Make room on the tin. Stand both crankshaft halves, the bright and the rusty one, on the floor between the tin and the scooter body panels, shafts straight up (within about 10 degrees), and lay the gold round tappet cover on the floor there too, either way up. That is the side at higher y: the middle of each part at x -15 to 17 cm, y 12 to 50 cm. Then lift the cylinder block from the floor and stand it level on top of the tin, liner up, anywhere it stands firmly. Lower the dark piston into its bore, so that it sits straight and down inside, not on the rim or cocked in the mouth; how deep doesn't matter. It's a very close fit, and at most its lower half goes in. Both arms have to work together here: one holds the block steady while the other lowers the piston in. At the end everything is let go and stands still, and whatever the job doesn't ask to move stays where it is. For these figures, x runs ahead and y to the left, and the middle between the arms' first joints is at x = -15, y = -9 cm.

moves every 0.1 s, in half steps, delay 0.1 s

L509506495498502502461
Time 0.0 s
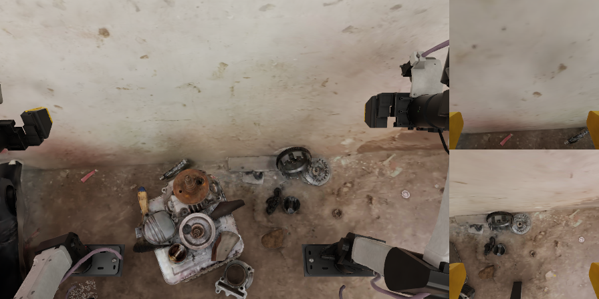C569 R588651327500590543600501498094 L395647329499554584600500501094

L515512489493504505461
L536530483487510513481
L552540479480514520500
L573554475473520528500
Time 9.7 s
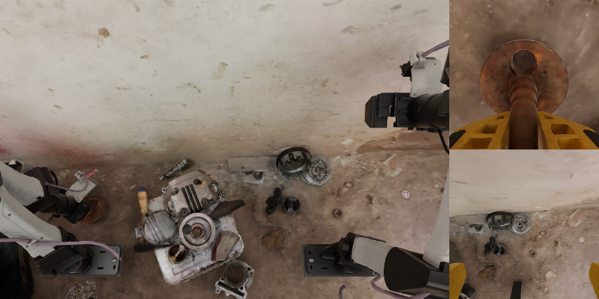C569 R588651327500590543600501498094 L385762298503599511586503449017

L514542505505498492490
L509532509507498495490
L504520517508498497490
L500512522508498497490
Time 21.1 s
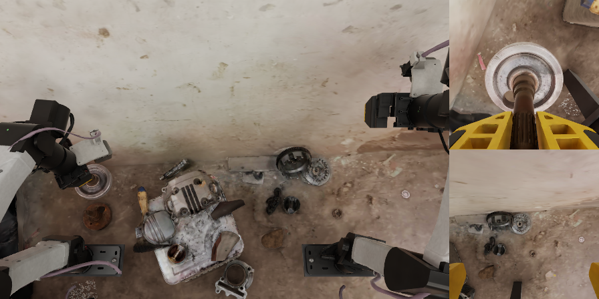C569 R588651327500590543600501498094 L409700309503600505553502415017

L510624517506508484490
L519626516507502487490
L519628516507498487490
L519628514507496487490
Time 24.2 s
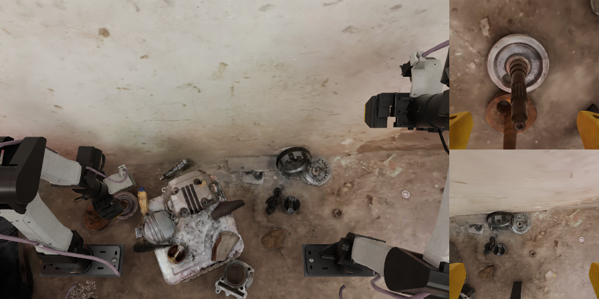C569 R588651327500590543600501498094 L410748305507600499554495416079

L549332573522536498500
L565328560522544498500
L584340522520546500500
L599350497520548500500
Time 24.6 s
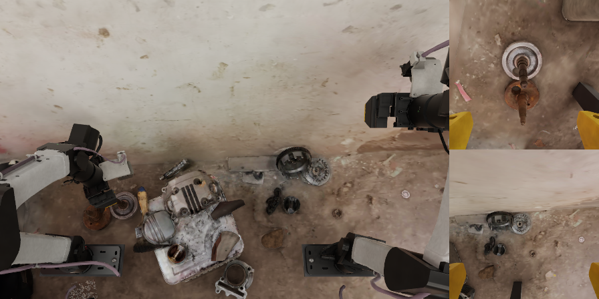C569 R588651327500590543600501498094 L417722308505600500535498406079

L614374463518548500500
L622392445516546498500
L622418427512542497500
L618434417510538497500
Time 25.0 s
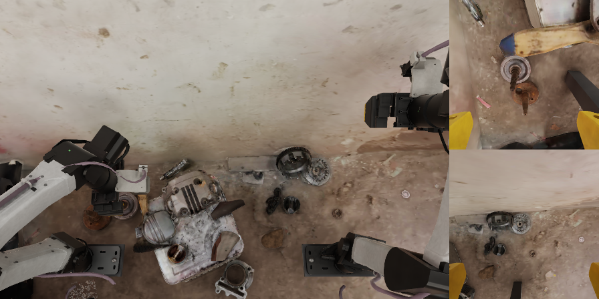C569 R588651327500590543600501498094 L434705296502600502501502400079

L618452405506536499500
L616462397504538498500
L610474396502538498500
L601486395500538500500
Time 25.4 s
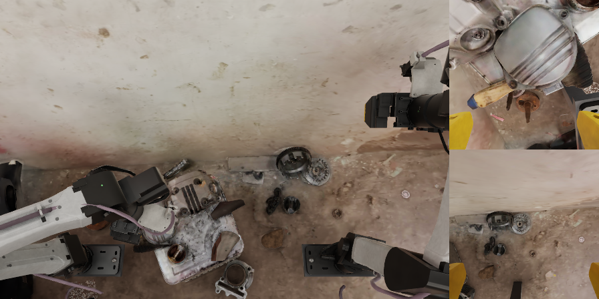C569 R588651327500590543600501498094 L451701278500600503470503405079

L587490410498532500500
L578492423498528498500
L565490446498518496500
L556488461496512496500
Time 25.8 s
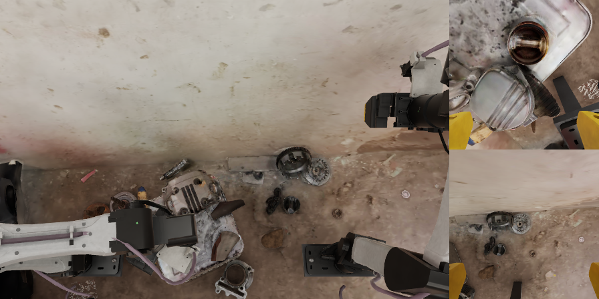C569 R588651327500590543600501498094 L461702265496600502451500413079

L542486478497504494500
L532486485499502492500
L525486488499500492500
L525486488499500492500
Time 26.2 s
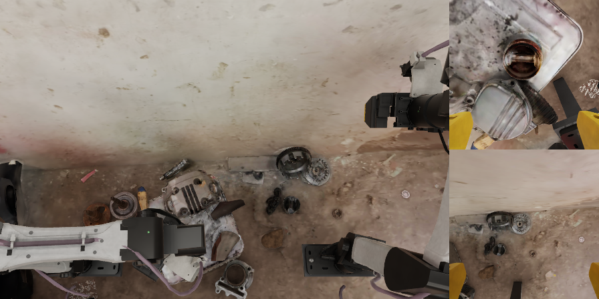C569 R588651327500590543600501498094 L463702264495600503449500414079

L525486490497500492500
L525486490497500492500
L521488492499500494500
L515494491
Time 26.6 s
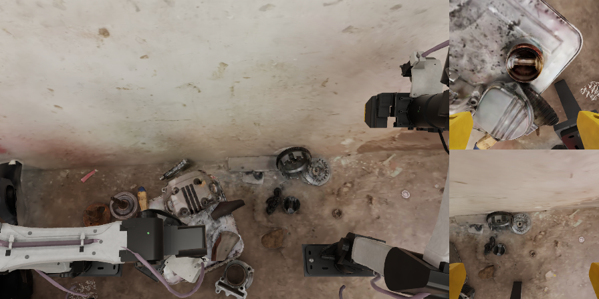C569 R588651327500590543600501498094 L465701264498600503449501414079

L509498495
L502500496
hold
hold
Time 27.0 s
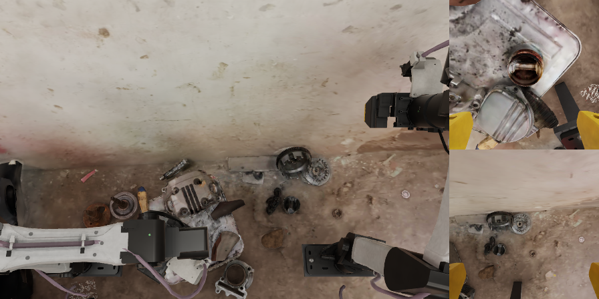C569 R588651327500590543600501498094 L466701263498600502449501414079

hold
hold
L496512500
L490524499
L484552498
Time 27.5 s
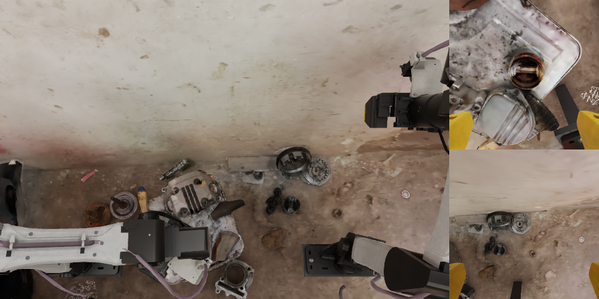C569 R588651327500590543600501498094 L468701263502600502450503414079

L472578497499500508500
L470590499499500510500
L470594499499500512500
L472584499499500512500
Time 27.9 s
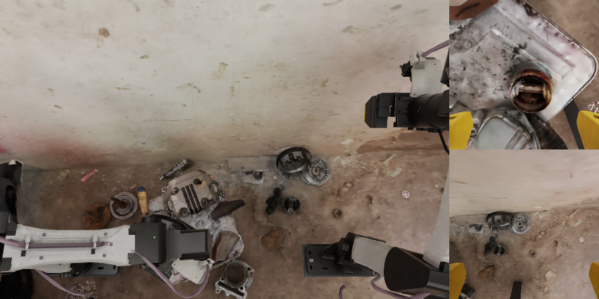C569 R588651327500590543600501498094 L469713263504600502449504414079

L472572499499500512500
L480552500499500510500
L486540501499500510500
L484526500499500510500
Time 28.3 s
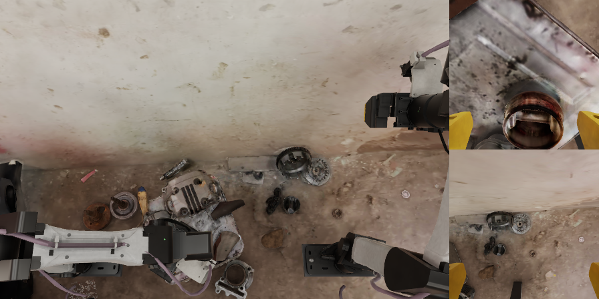C569 R588651327500590543600501498094 L469721263503600502449503414079

L480518500499500508500
L482512500499500506500
L482510500499500506500
L482510500499500506500
L482510500499500506500
L484510500
L486510501
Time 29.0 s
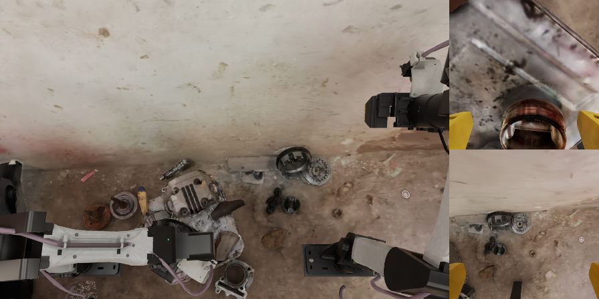C569 R588651327500590543600501498094 L468722263500600501449502414079

L490506501
L492504501
L496502502
hold
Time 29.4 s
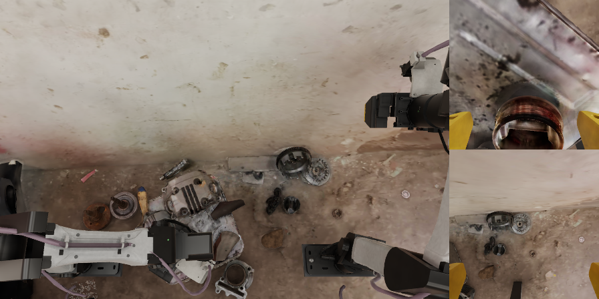C569 R588651327500590543600501498094 L467723262499600501449501414079

hold
hold
L500500500500500500460
L500500500500500500460
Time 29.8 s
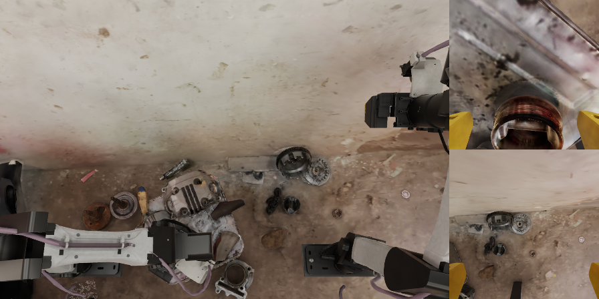C569 R588651327500590543600501498094 L467723262499600501449501414059

L500500500500500500460
L500500500502500500460
L500500500502500500460
L500500502500500500460
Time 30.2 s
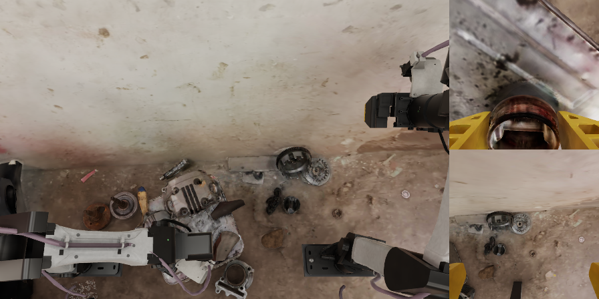C569 R588651327500590543600501498094 L467723262499600501449500414048

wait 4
R497502494500496498500 L506490501
R493504489500492496500 L512482501
R484510474499480490500 L520456502500498498490
R479514464500470484500 L530430503501494494490
R468518453500454478500 L529398511503478490490
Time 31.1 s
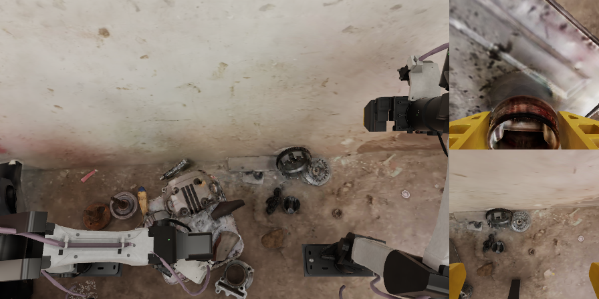C569 R587653324499591541600499504094 L466720262493600501449497414048

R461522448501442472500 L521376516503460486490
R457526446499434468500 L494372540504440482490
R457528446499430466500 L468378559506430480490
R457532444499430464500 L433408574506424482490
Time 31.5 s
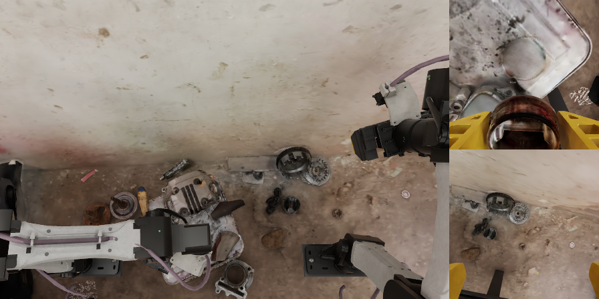C569 R579656314498591541593487534094 L461703267492600500471498404023

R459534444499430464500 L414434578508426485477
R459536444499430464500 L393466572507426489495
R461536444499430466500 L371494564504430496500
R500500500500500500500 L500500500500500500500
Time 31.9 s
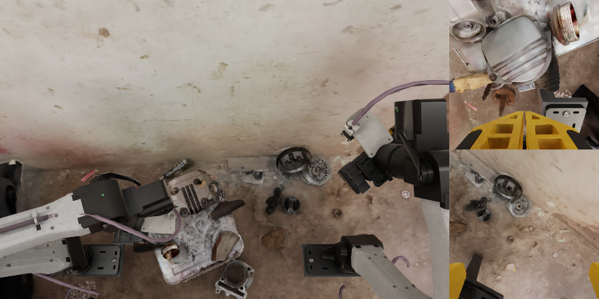C569 R571661305497591541571474566094 L444696279498600500513500401000

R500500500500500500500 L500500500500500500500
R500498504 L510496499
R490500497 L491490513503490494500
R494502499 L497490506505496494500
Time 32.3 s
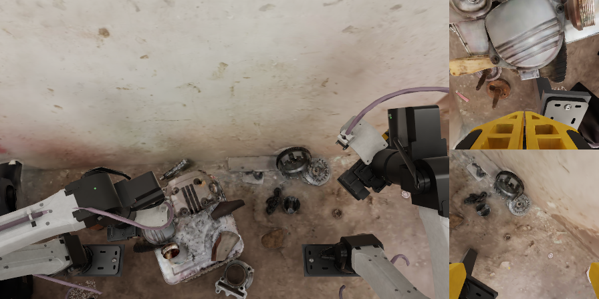C569 R572661305498591540572473565094 L444697278496600498512499401000

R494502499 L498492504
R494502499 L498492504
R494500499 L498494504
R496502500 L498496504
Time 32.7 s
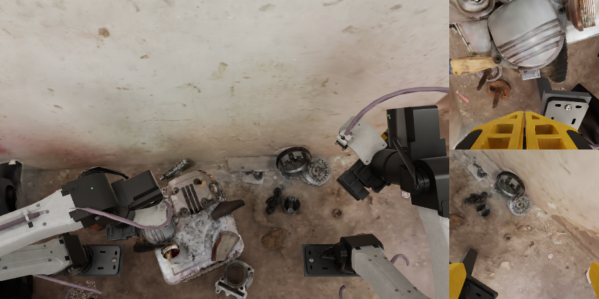C569 R571661305497591540571473565094 L444696278497600499512500401000

R500502500 L498498502
R500502498
hold
hold
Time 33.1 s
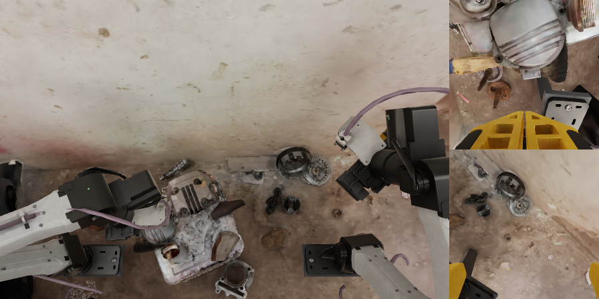C569 R571661305497591541571473566094 L443696278498600499513500401000

hold
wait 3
L500500498502504502540
L503502494502508504540
L509504487505518509540
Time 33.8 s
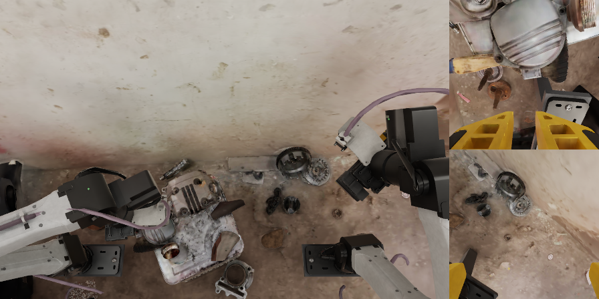C569 R571662305497591540571473566094 L443696279497600500513501401038

L514508479509530513531
L523512472512542519522
L529514471516548524508
L535514471520554526500
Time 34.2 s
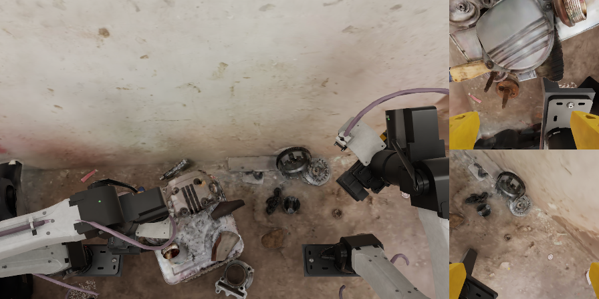C569 R571662305497591540571473566094 L445699274489599506492505400069

L543510474522556526500
L548504477522558524500
L551504475520560524500
L551504473520564524500
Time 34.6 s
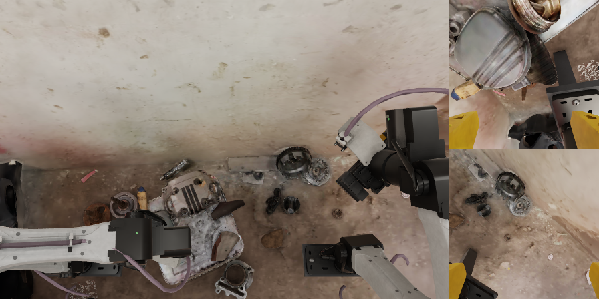C569 R571662305497591540571473566094 L450702268477595520462511408070

L553506471518566526500
L555506469518566526500
L557508467517568528500
L555508467516564526500
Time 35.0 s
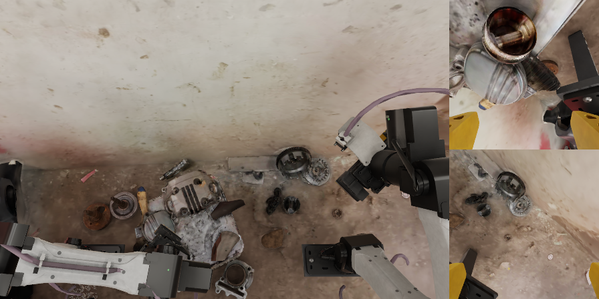C569 R571662305497591540571473566094 L457704263472589537433510426070

L553508469514562525500
L547506472510554523500
L544506476508546521500
L538504482507536515500
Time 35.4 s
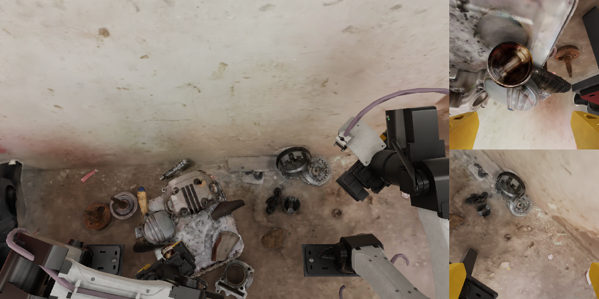C569 R571662305497591540571473566094 L462705259472583549416504446070

L534502485505528511500
L525500488501520506500
L519500490502514504500
L515500489500512504500
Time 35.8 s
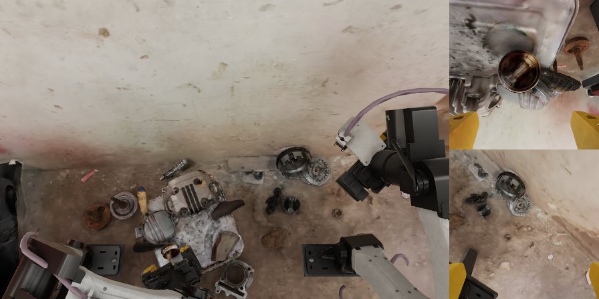C569 R571662305497591540571473566094 L465705258474581552412501453070

L515502489500510504500
L515502489500510504500
L515502489500508504500
L511502491500506502500
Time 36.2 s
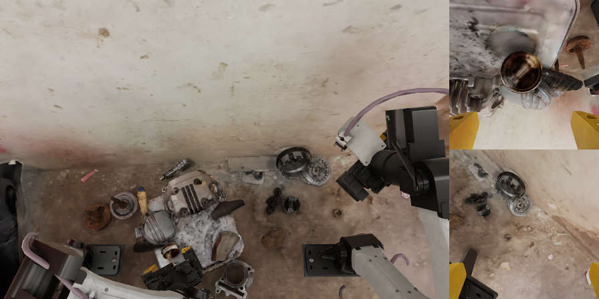C569 R571662305497591540571473566094 L466706258474581553411500455070

L505500494
hold
hold
hold
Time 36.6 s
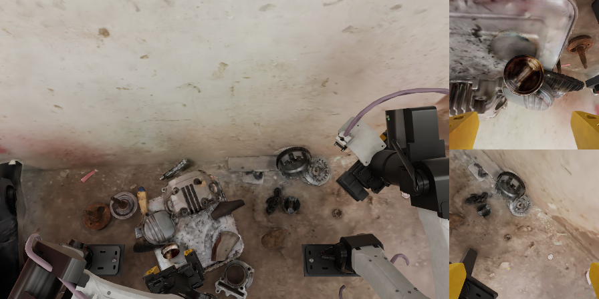C569 R571662305497591540571473566094 L467706257475581553410500457070

hold
L493508505
L485516511
L478534522
L466548535
L468550541
L470546545
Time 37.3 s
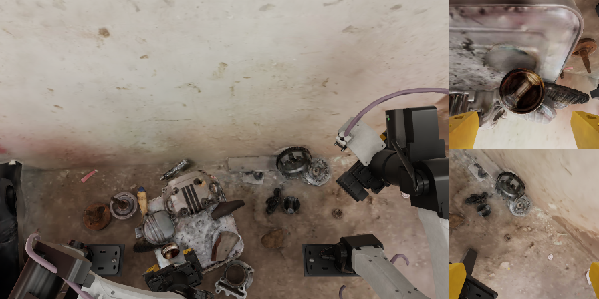C569 R571662305497591540571473566094 L464713259475581553409500458070

L476536540
L478530536
L487522529
L494516525
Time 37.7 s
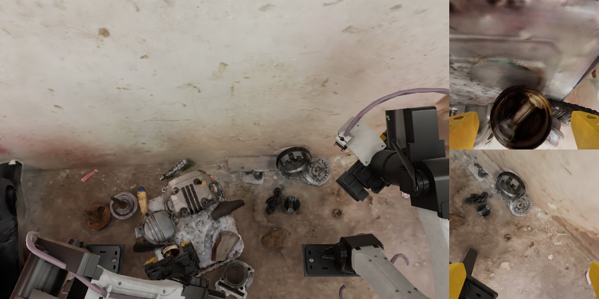C569 R571662305497591540571473566094 L463719264476581553409501458070

L494510520
L490508517
L489508513
L489508511
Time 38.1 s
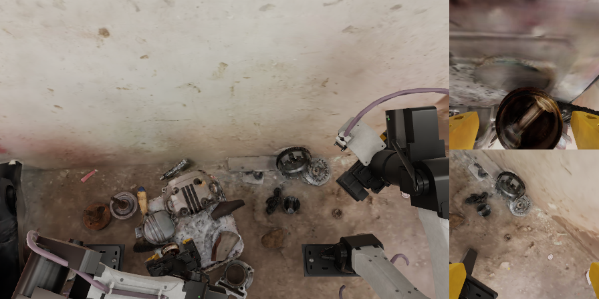C569 R571662305497591540571473566094 L464719265476581554409501459070

L489508511
L489508511
L487506511
L491504507
